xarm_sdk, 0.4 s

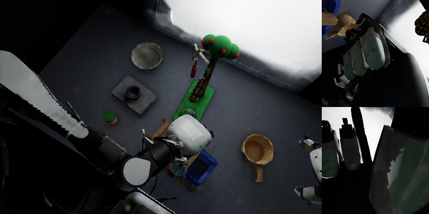R 421 -273 185, 10 39 -91, -92 -33 -24, 95, tips 29 132 73, 30 10 82, 22 75 8, 38 73 -4, 53 71 -16. L 307 -17 145, -11 -58 -80, 98 -19 0, 89, tips 21 -130 80, 22 -16 85, 19 -74 16, 36 -73 4, 52 -73 -8. Camera 186 16 740, 32 19 -93, 51 -86 0
right.set_servo_cartesian([421.3, -273.5, 185.1, -165.6, 19.2, -65.6])
right.set_gripper_position(850)
right.move_thumb(29.2, 131.9, 73.4)
right.move_index(30.0, 10.4, 82.3)
right.move_middle(21.8, 75.0, 8.3)
right.move_ring(38.1, 72.7, -4.4)
right.move_little(53.3, 70.7, -16.2)
left.set_servo_cartesian([307.4, -16.5, 145.4, -179.9, 36.6, 79.2])
left.set_gripper_position(795)
left.move_thumb(21.1, -129.7, 80.5)
left.move_index(22.0, -16.0, 84.8)
left.move_middle(19.0, -73.7, 16.0)
left.move_ring(35.5, -73.4, 4.3)
left.move_little(51.6, -73.2, -7.5)

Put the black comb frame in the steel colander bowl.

right.set_servo_cartesian([422.9, -274.7, 186.3, -165.4, 19.2, -65.5])
left.set_servo_cartesian([305.4, -19.7, 142.3, -179.9, 36.4, 78.7])
left.set_gripper_position(848)
left.move_thumb(21.1, -129.6, 80.5)
left.move_index(22.1, -16.4, 84.9)
